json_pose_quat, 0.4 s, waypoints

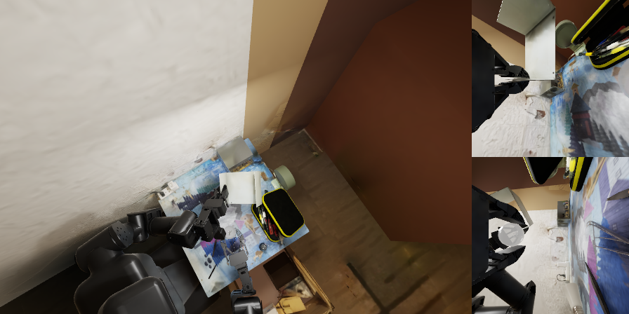R 352 43 166, 28 96 3, -96 28 -1, 54. L 441 205 249, 66 48 -58, -73 58 -36, 3. Camera 371 19 1380, 17 23 -96, 81 -58 0
{"right": {"position": [0.352, 0.043, 0.166], "rotation": [0.577, -0.419, 0.555, 0.427], "gripper": 0.054}, "left": {"position": [0.441, 0.205, 0.249], "rotation": [0.459, -0.458, 0.760, 0.039], "gripper": 0.003}}

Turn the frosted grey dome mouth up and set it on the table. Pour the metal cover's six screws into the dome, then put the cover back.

{"right": {"position": [0.280, -0.036, 0.156], "rotation": [0.572, -0.415, 0.574, 0.412], "gripper": 0.047}, "left": {"position": [0.478, 0.279, 0.205], "rotation": [0.361, -0.563, 0.738, 0.086], "gripper": 0.000}}
